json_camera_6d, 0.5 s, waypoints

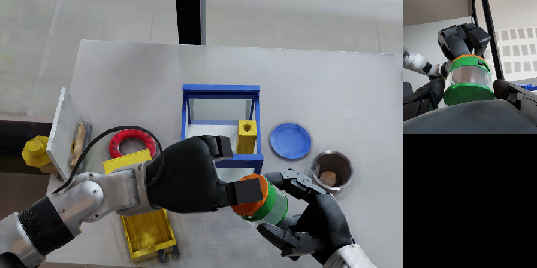R 84 91 644, -89 -33 -32, 6 -78 62, 57, tips -19 51 130, -21 118 124, -50 42 51. L 52 71 619, 72 2 69, 69 -3 -72, 25, tips -6 59 121, -2 94 123, 41 35 57. Camera 773, -1 -49 -87
{"right": {"position": [0.084, 0.091, 0.644], "rotation": [0.456, -0.531, -0.714, 0.060, -0.782, 0.620], "gripper": 0.057, "thumb": [-0.019, 0.051, 0.130], "index": [-0.021, 0.118, 0.124], "middle": [-0.050, 0.042, 0.051]}, "left": {"position": [0.052, 0.071, 0.619], "rotation": [-0.001, -0.999, 0.034, 0.693, -0.025, -0.720], "gripper": 0.025, "thumb": [-0.006, 0.059, 0.121], "index": [-0.002, 0.094, 0.123], "middle": [0.041, 0.035, 0.057]}}

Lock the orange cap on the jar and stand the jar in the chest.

{"right": {"position": [0.083, 0.092, 0.643], "rotation": [0.458, -0.534, -0.711, 0.057, -0.780, 0.623], "gripper": 0.086, "thumb": [-0.019, 0.049, 0.130], "index": [-0.021, 0.118, 0.124], "middle": [-0.050, 0.042, 0.051]}, "left": {"position": [0.053, 0.070, 0.616], "rotation": [0.002, -0.999, 0.034, 0.695, -0.023, -0.719], "gripper": 0.000, "thumb": [-0.006, 0.059, 0.121], "index": [-0.002, 0.094, 0.123], "middle": [0.041, 0.035, 0.057]}}
